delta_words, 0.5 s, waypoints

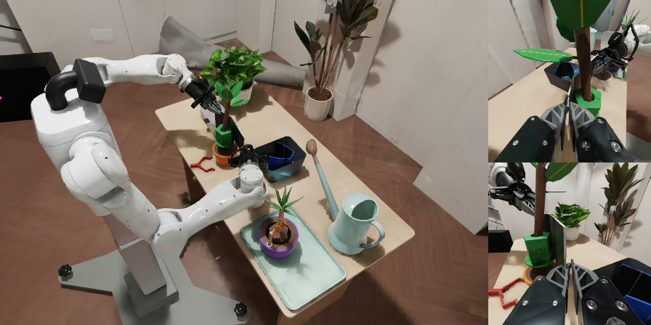R 11 924 911, -9 25 96, 100 0 9, 0. L -102 863 1065, 72 54 -43, -51 0 -86, 3. Camera 1082, 0 74 67, 100 0 0

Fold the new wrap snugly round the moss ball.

R left 43 down 3 near 15 tipnear 1 ccw 2 L left 10 up 1 near 22 ccw 16 close 3
